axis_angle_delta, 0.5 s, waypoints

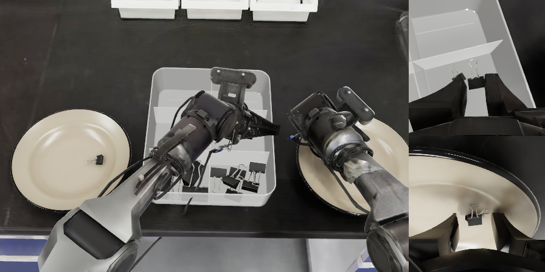R 480 -228 47, 26 -38 -89, 84 53 2, 38. L 527 -51 72, 48 -30 -82, -30 -94 17, 18. Camera 3 18 853, 53 1 -84, 2 -100 1

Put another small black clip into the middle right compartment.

right position: 0.4 -0.5 -0.2; rotation: -0.93 0.34 -0.11 1.3; gripper: 3.9
left position: 0.5 -0.8 -3.7; rotation: 0.29 0.92 -0.26 2.7; gripper: 1.4
